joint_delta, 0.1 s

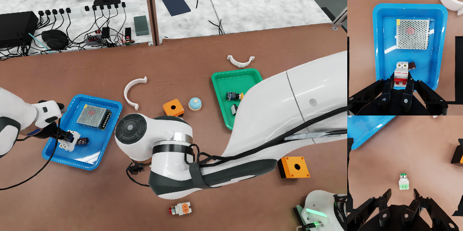R joints 42 41 27 -99 -23 135 45, 262 95 64, -1 0 -100, 58 -82 0, 72. L joints 7 3 -21 -154 4 157 2, 402 428 82, 0 0 -100, -34 -94 0, 38. Camera 144 10 723, 42 -5 -91, -14 -99 -1

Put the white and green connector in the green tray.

R498504499500498505497499 L497494500503498496504462
